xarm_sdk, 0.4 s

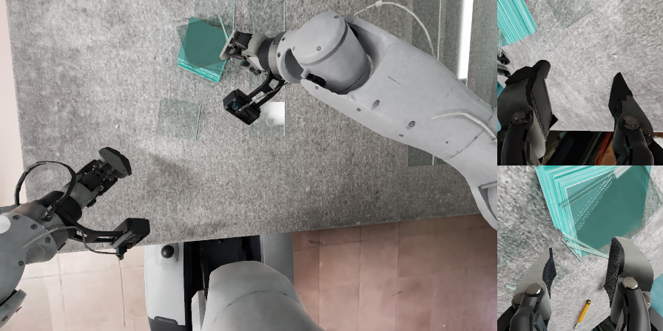R 510 33 128, 23 41 -88, 43 77 47, 46. L 289 271 165, 41 -41 -82, -57 58 -57, 47. Camera 347 132 711, -11 -21 -97, -1 -98 21
right.set_servo_cartesian([509.6, 32.6, 127.6, 152.1, 0.0, 150.9])
right.set_gripper_position(321)
left.set_servo_cartesian([289.0, 271.1, 165.0, -144.9, 0.3, -135.3])
left.set_gripper_position(329)

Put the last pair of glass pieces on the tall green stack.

right.set_servo_cartesian([485.2, -18.0, 151.7, 150.2, 0.1, 150.3])
right.set_gripper_position(332)
left.set_servo_cartesian([289.2, 271.0, 165.1, -144.9, 0.3, -135.3])
left.set_gripper_position(335)
